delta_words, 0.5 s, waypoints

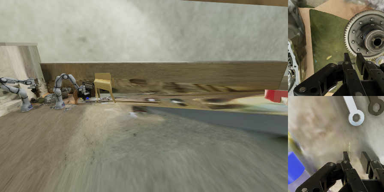R -1374 1201 2836, -2 100 -6, -39 -6 -92, 27. L -2391 1015 2754, 0 100 0, -98 0 -19, 17. Camera 1229, 0 36 93, 100 0 0

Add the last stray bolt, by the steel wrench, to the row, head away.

R right 7 down 12 away 4 tipaway 0 close 1 L up 1 near 1 tipaway 0 open 1
